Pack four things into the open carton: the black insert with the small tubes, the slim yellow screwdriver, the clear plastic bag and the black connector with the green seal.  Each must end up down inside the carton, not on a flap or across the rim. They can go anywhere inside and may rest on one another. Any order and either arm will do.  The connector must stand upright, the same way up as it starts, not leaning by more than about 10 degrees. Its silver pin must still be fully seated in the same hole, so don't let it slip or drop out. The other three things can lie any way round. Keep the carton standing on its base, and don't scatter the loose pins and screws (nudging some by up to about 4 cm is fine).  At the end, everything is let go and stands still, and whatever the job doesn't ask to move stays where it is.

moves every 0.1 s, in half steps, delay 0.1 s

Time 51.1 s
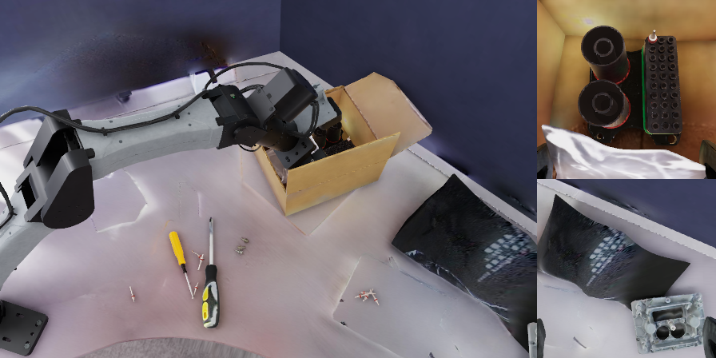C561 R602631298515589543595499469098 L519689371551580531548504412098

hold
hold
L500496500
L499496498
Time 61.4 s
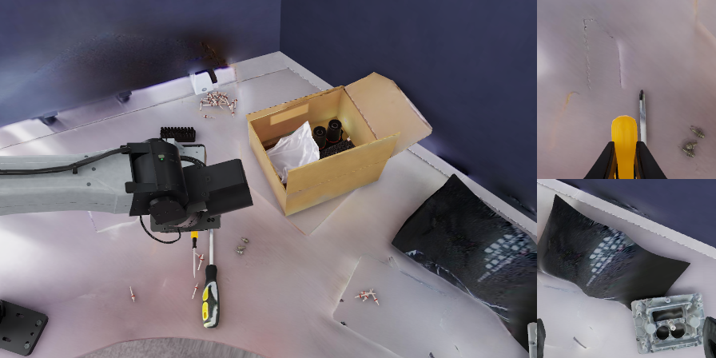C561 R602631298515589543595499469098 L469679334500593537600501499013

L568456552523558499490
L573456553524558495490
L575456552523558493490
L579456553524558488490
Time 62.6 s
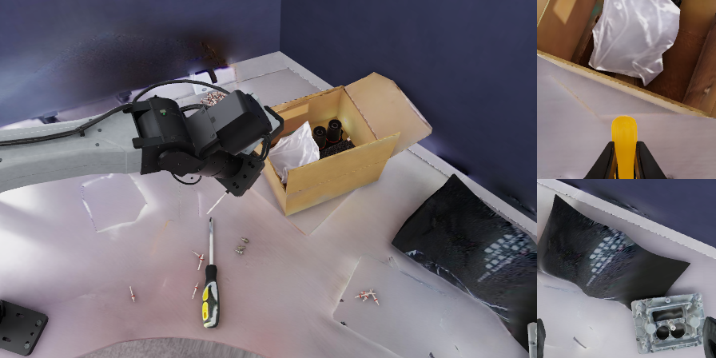C561 R602631298515589543595499469098 L494671351538585537567503426013

L582452527513546475490
L574452523511540476490
L568454517511536476490
L566456517509532476490
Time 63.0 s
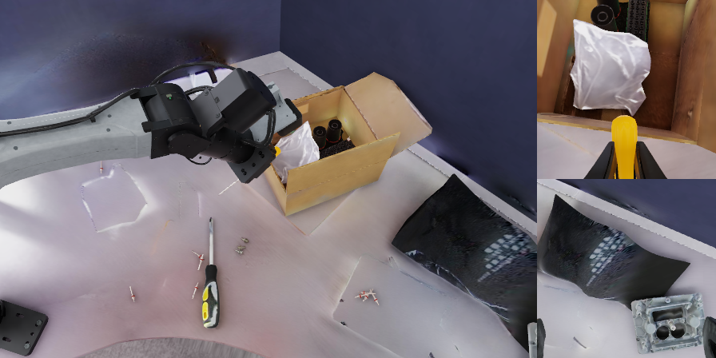C561 R602631298515589543595499469098 L501669354548582530551501414013

L560458519509528476490
L551458518508520479490
L547458517508518479490
L546456515508518479490
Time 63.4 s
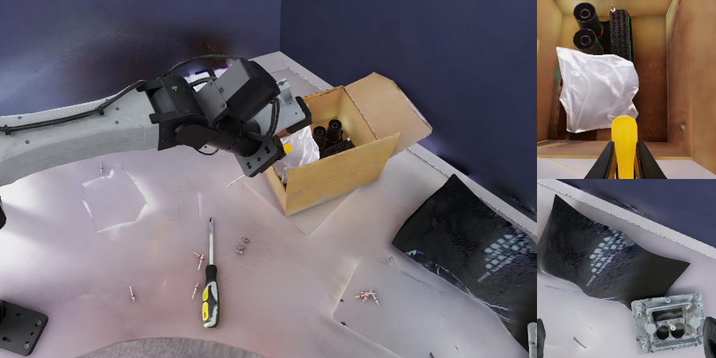C561 R602631298515589543595499469098 L505669356553581525542501409013

L549456516508518479490
L550458518508518479490
L545460517508516479490
L538462513507512481490
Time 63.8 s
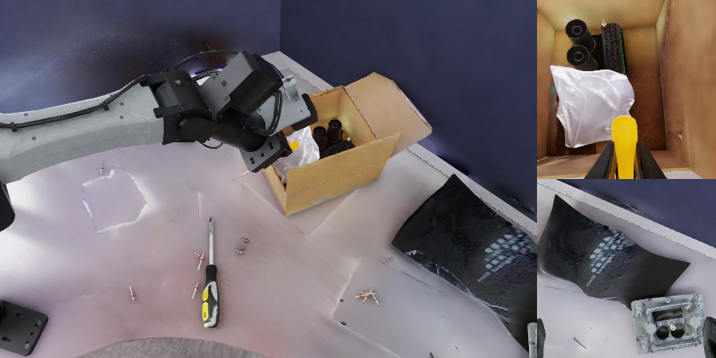C561 R602631298515589543595499469098 L507668357557579522536500407013

L533462511507508481490
L533460511507506481490
L531460511507504481490
L531460511507504481490
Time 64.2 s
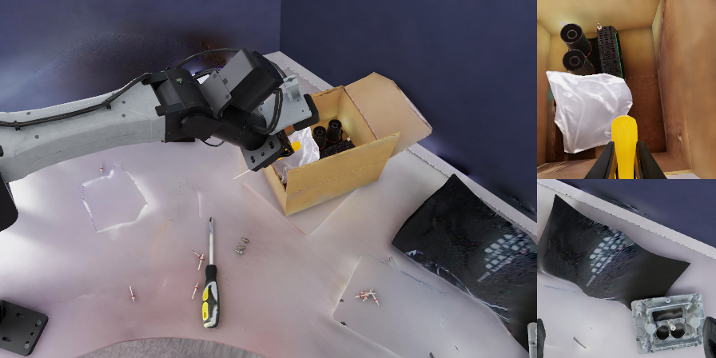C561 R602631298515589543595499469098 L508669357557579521534500406013

L531460513507502483490
L531460513507502483490
L531460513507502483490
L529464512507502483490
L527466513505502484490
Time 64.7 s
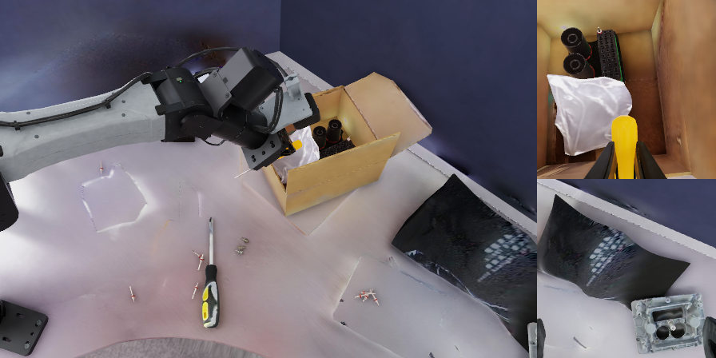C561 R602631298515589543595499469098 L509668357558578521534500406013

L524468509506502486490
L521472508504502486490
L521472508504502486490
L521472508504502486490
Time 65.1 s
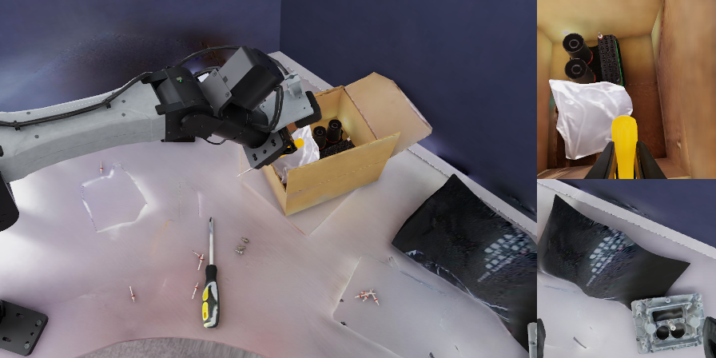C561 R602631298515589543595499469098 L509667357559578521534500406013

L521472508505502488490
L519474509505502488490
L517476507503502489490
L514482506503502491490
